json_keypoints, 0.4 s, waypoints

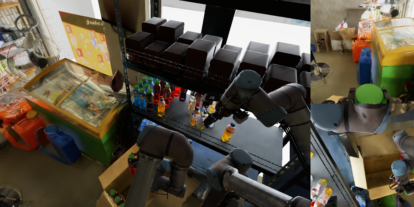R 171 -201 434, 26 -5 -96, 12 99 -1, 88. L 539 74 -58, 84 32 -43, 36 -93 0, 41. Camera -67 361 1055, 56 -48 -67, -65 -76 0
{"right": {"points": [139.6, -195.6, 550.1, 164.7, -254.4, 435.2, 178.1, -147.6, 433.8]}, "left": {"points": [437.5, 34.9, -6.7, 549.7, 45.3, -58.1, 527.8, 102.3, -58.2]}}

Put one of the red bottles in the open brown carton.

{"right": {"points": [139.6, -195.5, 550.2, 164.7, -254.4, 435.3, 178.1, -147.6, 433.9]}, "left": {"points": [440.9, 77.3, -101.2, 537.5, 127.5, -152.9, 525.7, 145.6, -152.9]}}
